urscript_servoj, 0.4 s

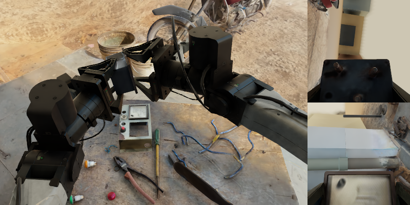R joints 35 85 84 -8 -20 82, 349 88 418, 56 82 -15, -1 -17 -99, 77. L joints -7 53 51 5 21 -101, 327 129 411, 88 -47 6, 3 17 98, 63. Camera -117 72 737, 73 -5 -68, -6 -100 0
servoj([0.6193, 1.4765, 1.4638, -0.1455, -0.3520, 1.4329]) # right
rq_move(55) # right
servoj([-0.1215, 0.9220, 0.8892, 0.0950, 0.3716, -1.7572]) # left
rq_move(91) # left

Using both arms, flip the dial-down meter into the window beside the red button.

servoj([0.5807, 1.5872, 1.7566, -0.5629, -0.4729, 1.0716]) # right
rq_move(161) # right
servoj([-0.3809, 0.8690, 0.6428, 0.4625, -0.0947, -1.9533]) # left
rq_move(197) # left
